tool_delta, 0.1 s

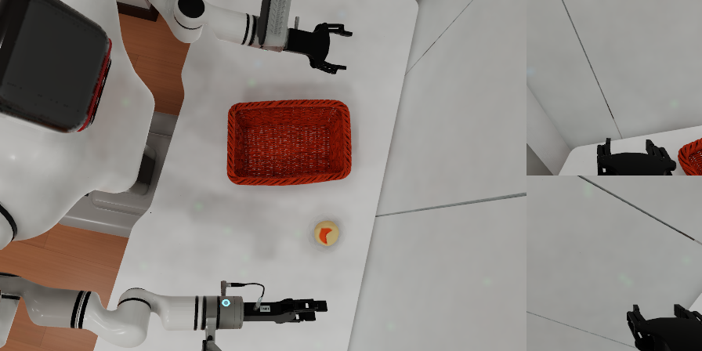R 95 703 -146, 98 19 -3, -19 88 -43, 62. L 170 714 390, 93 38 3, -13 38 -92, 62. Camera 892, 0 99 16, 100 0 0

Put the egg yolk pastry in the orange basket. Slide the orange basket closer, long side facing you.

R488500506487494521500 L506516504493484510500
